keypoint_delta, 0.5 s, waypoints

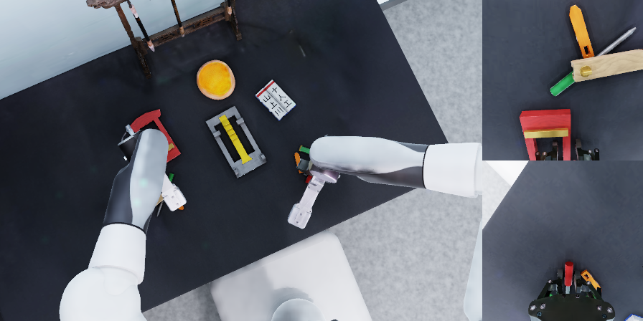R 180 1261 116, -2 100 -3, -91 0 42, 19. L -242 1259 192, -15 97 22, -84 -1 -55, 29. Camera 1274, 0 99 12, 100 0 0

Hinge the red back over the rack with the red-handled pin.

R500500500483500508517501492 L500500500496500498504500502
